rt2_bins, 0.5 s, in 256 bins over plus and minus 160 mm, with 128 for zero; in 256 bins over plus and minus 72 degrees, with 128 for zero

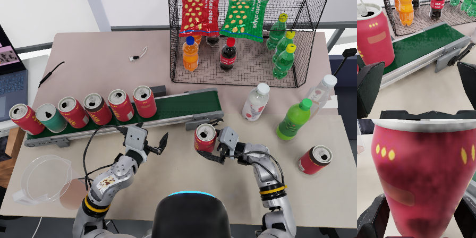R 330 -38 104, 32 92 -24, 94 -33 0, 66. L 336 112 169, 88 -36 -29, -38 -93 1, 81. Camera 10 -6 853, 47 6 -88, 4 -100 -4

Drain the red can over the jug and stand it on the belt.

0 109 171 134 125 123 149 99 80 115 132 134 131 85 0
